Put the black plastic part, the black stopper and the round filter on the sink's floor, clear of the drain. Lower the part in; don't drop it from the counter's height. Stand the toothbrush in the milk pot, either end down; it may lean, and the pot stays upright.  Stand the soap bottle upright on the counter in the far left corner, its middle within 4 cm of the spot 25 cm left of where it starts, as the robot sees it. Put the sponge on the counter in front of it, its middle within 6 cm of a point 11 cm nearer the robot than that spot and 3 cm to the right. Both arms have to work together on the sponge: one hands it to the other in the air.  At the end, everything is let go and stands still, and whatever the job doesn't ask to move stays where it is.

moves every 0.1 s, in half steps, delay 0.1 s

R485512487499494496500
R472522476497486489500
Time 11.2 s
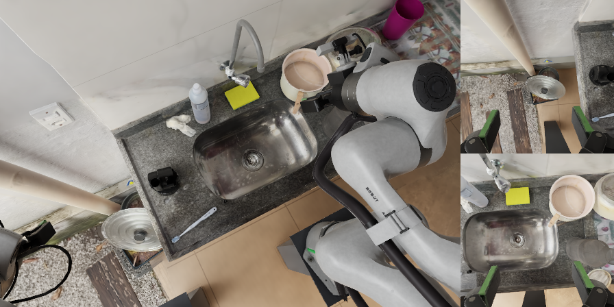C574 R554681342479589541589500545090e607634203 L391679259476588541590504544090e475634134

R454538460497478482500
R443546448495470477500
R447544449495472477500
R448546447495470477500
R448546447495468475500
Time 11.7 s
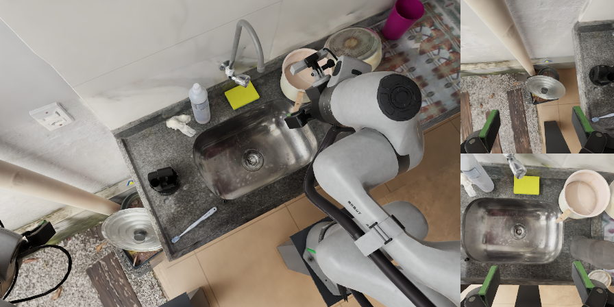C574 R545687336483592536583494556090e609634205 L391679259476588541590504544090e475634134

R450546448495468475500
R446548447495468475500
R446550445496468473500
R448548447495468475500
R446550447495468475500
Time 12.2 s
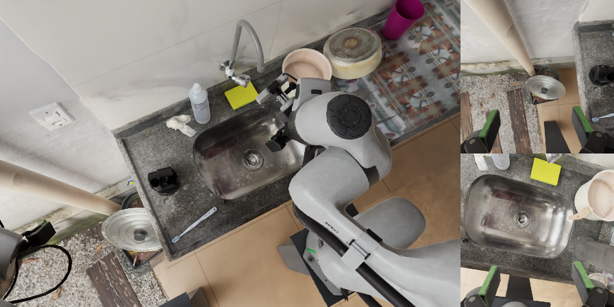C574 R534696326489594531569485570090e612632209 L391679259476588541590504544090e475634134

R444550446493468475500
R445548449493468475500
R443548448493468475500
R440548447493466475500
R440542451493468477500
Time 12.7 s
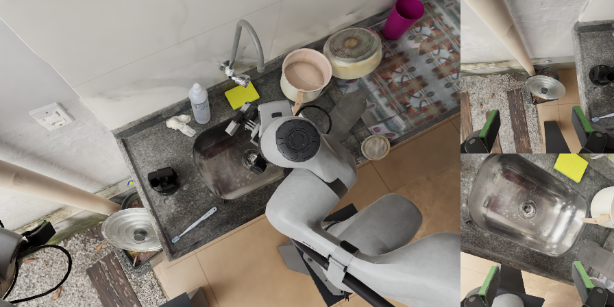C574 R524706316498596527552477582090e611626216 L391679259476588541590504544090e475634134

R434540451493468477500
R429542452493468477500
R431540454493468477500
R427544453493468477500
R425544453493466477500
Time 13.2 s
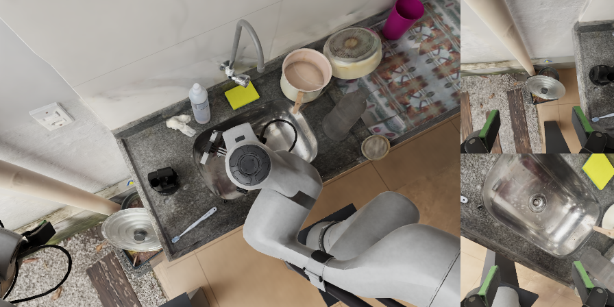C574 R513715305509596525530474592090e603618226 L391679259476588541590504544090e475634134

R428542456492468479500
R426544455493468477500
R426546457495466477500
R428544458495466477500
R426546457495466477500
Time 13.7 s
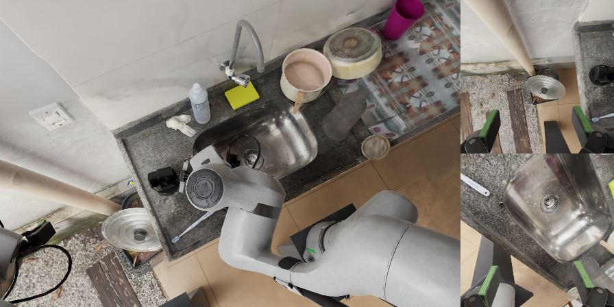C574 R503723296517596524511474596090e592612235 L391679259476588541590504544090e475634134

R424546454495466477500
R426544457495468477500
R426546455493470475500
R427546453493470475500
R431544454495472475500
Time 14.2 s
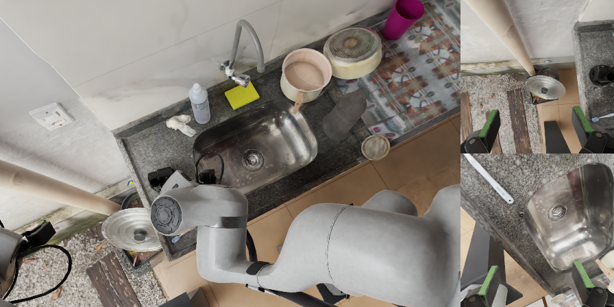C574 R490733287526593525484478596090e573609248 L391679259476588541590504544090e475634134

R429548452495474475500
R429550452496474473500
R429552452496474473500
R429556452497474476460
R429560452497476476460
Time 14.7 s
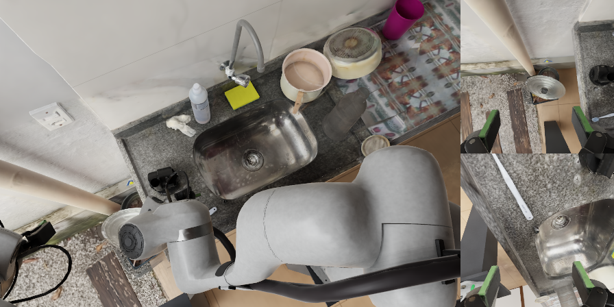C574 R480741278533590528465484592089e556611260 L391679259476588541590504544090e475634134

R429562454497476476460
R445546468498484480460
R445544468499484483460
R450540473501484484469
R449536475501482484479
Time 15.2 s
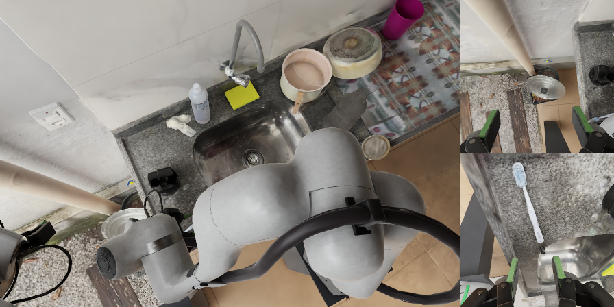C574 R471751270540587530450493586042e538620270 L391679259476588541590504544090e475634134

R455534477501484485489
R461526485502488488500
R467520491501488490500
R472514497503490490500
R475510500502490492500
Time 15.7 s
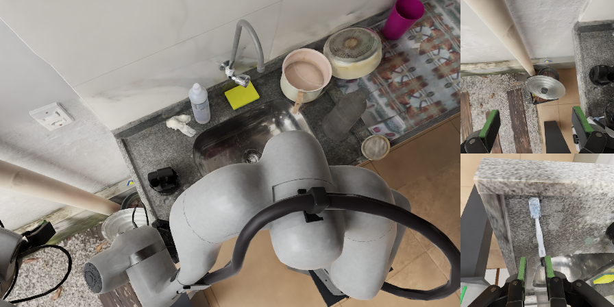C574 R465758265543584532443498582025e527628272 L391679259476588541590504544090e475634134

R477508501502490492500
R479506501502490492500
R480506502502490492500
R480506502502490494500
R484502503504492495500
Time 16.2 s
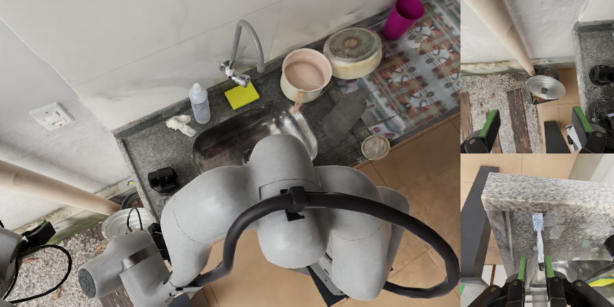C574 R462761263544583533440500580025e523632272 L391679259476588541590504544090e475634134

R487498506503494497500
R491494510505496497500
R492492512505496497500
R492492512505496497500
R492492512505496497500
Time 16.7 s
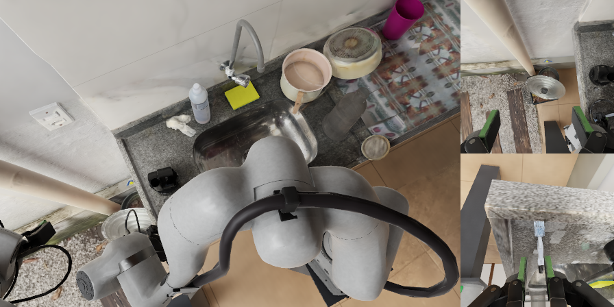C574 R461762262545583534439501579025e521634272 L391679259476588541590504544090e475634134

R493494508
R496496505
hold
hold
hold
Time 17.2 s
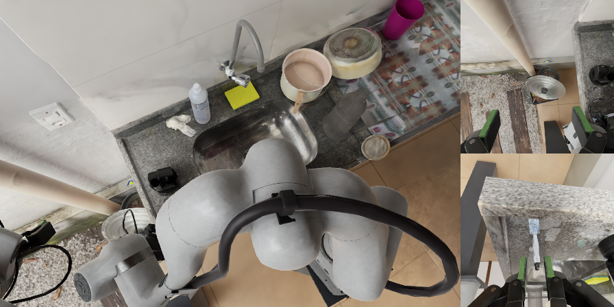C574 R460761263545582536438500578025e521635271 L391679259476588541590504544090e475634134

hold
R504508501
R505516504
R509530505
R511540506
R510536503
R506538500
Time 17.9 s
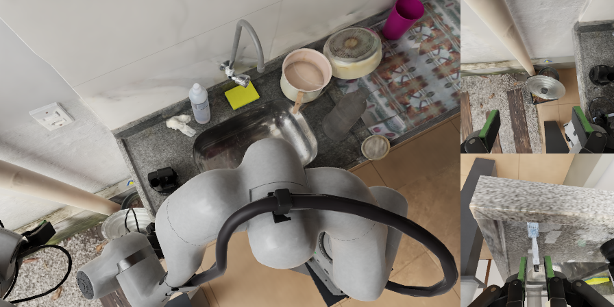C574 R462765265547580537437501578025e519636272 L391679259476588541590504544090e475634134

R506534500498502506500
R504530499498502506500
R506528500498502506500
R505522497500502506500
R506522496500502506500
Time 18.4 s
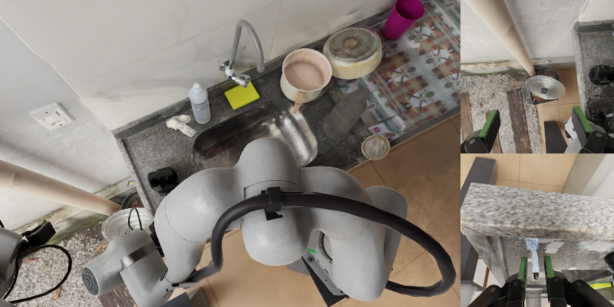C574 R462769266547580536437502578025e518638273 L391679259476588541590504544090e475634134

R508522496500502506500
R508524496500502506500
R508520496500504506500
R506516496499504508500
R504512495499504508500
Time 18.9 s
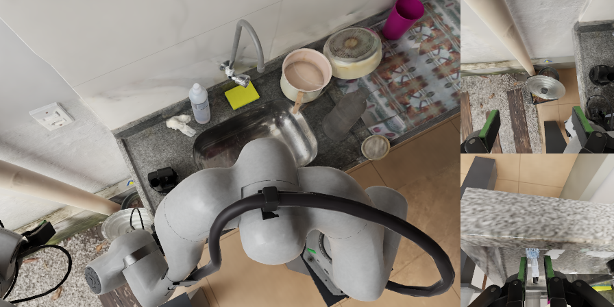C574 R463771266547580536437502577025e517639273 L391679259476588541590504544090e475634134

R504508495499504508500
R504508495500504506500
R504506495500504506500
R506504496500502506500
R504502499
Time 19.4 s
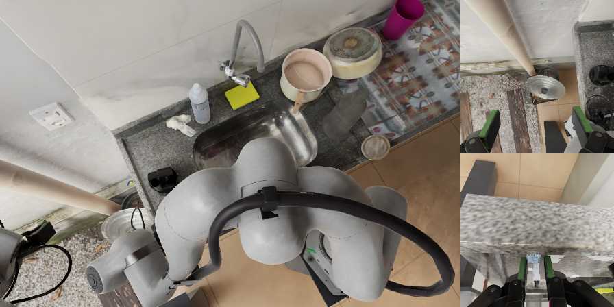C574 R463773265546581535437502578025e517639273 L391679259476588541590504544090e475634134

R504496501
R503494503
R503494505
R501494504
R501496503
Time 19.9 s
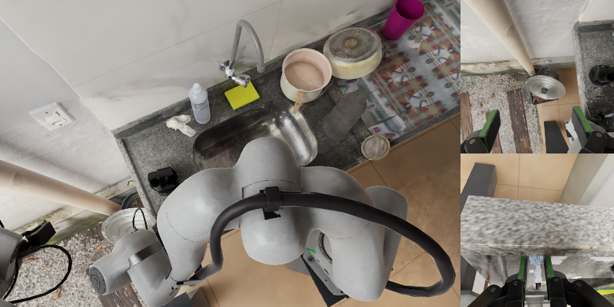C574 R463773265545582536438500578025e518639273 L391679259476588541590504544090e475634134

hold
hold
hold
hold
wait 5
R499500497501500498474
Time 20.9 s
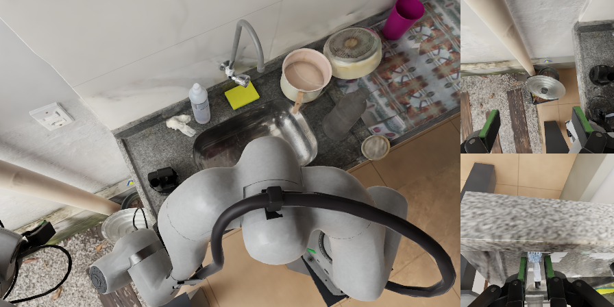C574 R464772266545582536438500578025e518638273 L391679259476588541590504544090e475634134

R499500497501500498474
R498500499501500498478
R498500499501500498488
R498500499501500498492
R498500499501500498492
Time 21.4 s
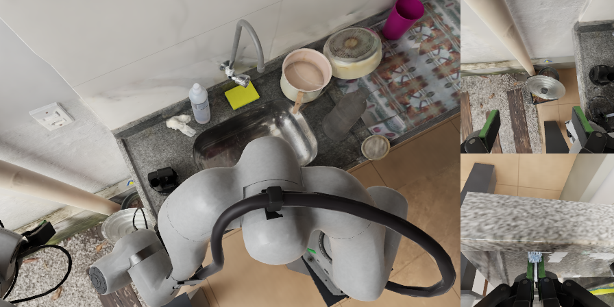C574 R464772266545582536438500578008e518638273 L391679259476588541590504544090e475634134

R498500499501500498492
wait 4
R501480498
R500458500
R500436500
R502420501
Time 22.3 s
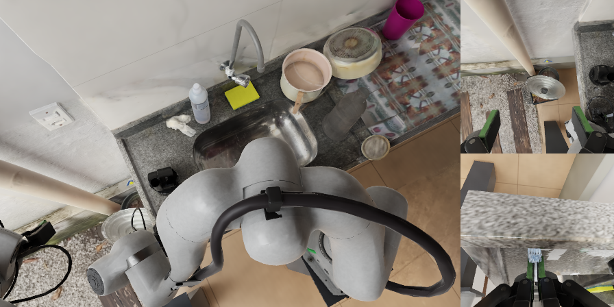C574 R463770265545581537437500578008e518638273 L391679259476588541590504544090e475634134

R506432502
R510452503
R513474504
R515488505
R515494505
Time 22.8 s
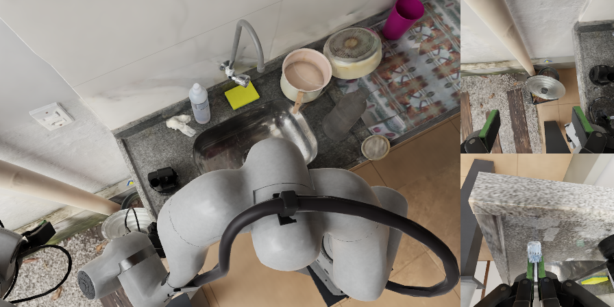C574 R462762265545581537437500578008e521634271 L391679259476588541590504544090e475634134

R511496504
R506496500
hold
R497500495
R495502496
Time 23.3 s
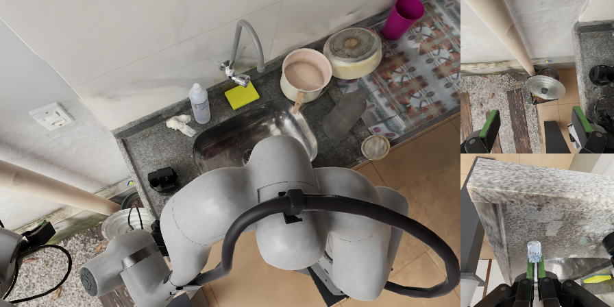C574 R464761266546581536438501578008e523632272 L391679259476588541590504544090e475634134

R494504498
R496504499
R497504501
hold
hold
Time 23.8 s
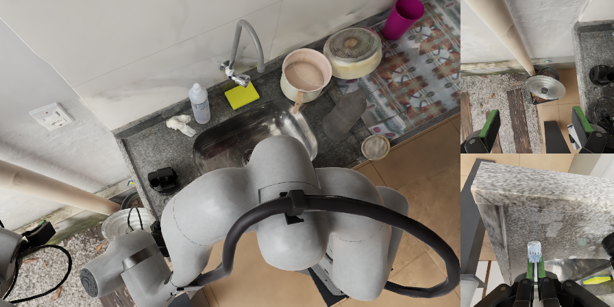C574 R464761265545582536437500578008e524632272 L391679259476588541590504544090e475634134

hold
R513490519498504506492
R527480534498508512492
R543464554496510518492
R556450567498512520492
R564442569499510523492
R568438568499510523492
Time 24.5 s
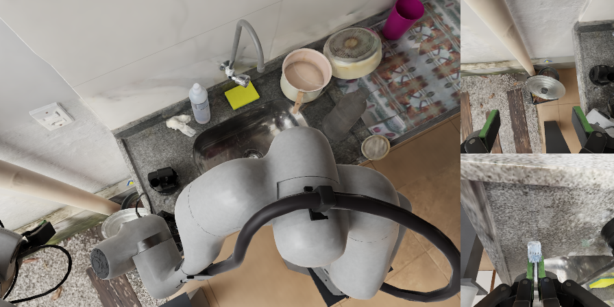C574 R467759273540586531443498582008e531625273 L391679259476588541590504544090e475634134

R569438565499508523492
R570438563501508523492
R556450548500506519492
R554450547502506520492
R554450549500506519492
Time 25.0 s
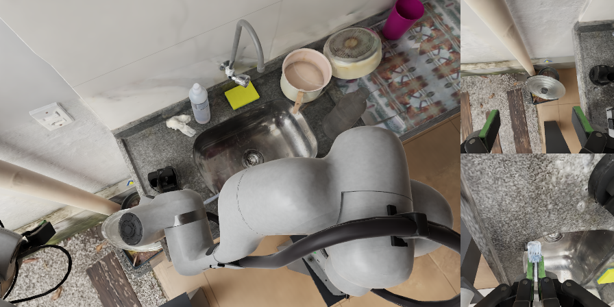C574 R478750285531592526450493586008e550614267 L391679259476588541590504544090e475634134

R557448558500508521492
R547454549501506517492
R548452553500506519492
R548450551500506519492
R550448558500506521492
